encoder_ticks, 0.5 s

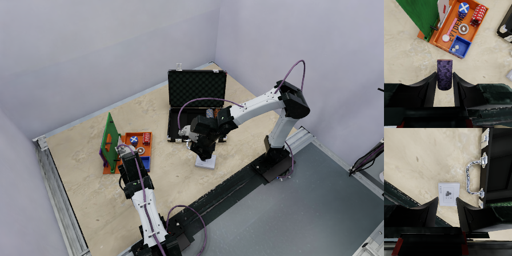R joints 56 88 54 -31 3 12, 181 -40 74, 28 33 -90, 70 -72 -4, 50. L joints -12 45 27 -24 -4 -4, 237 266 104, 72 -7 -69, -10 -99 -1, 39. Camera -248 336 980, 50 -36 -78, -58 -82 1
2690,3046,2663,1699,2080,2180,50,1910,2565,2352,1771,1998,2005,39

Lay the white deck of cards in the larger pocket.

2692,3034,2653,1674,2087,2180,50,1909,2561,2362,1795,2007,2010,25
